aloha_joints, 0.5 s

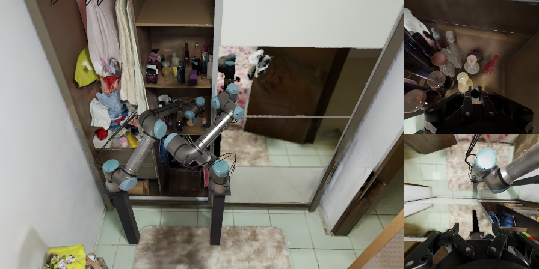R joints 39 -129 101 -68 -83 -52, 261 -439 434, 17 0 -99, -3 100 -1, 88. L joints -129 -141 -55 -56 114 -231, 662 -191 132, 47 13 -87, 26 -97 0, 21. Camera -1299 -252 1796, 72 0 -70, 1 -100 1
[-2.256, -2.453, -0.962, -0.979, 1.987, -4.023, 0.23, 0.680, -2.253, 1.761, -1.192, -1.441, -0.905, 1.00]

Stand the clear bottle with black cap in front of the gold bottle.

[-2.246, -2.354, -1.203, -0.791, 1.949, -3.907, 0.00, 0.680, -2.253, 1.761, -1.192, -1.441, -0.905, 1.00]
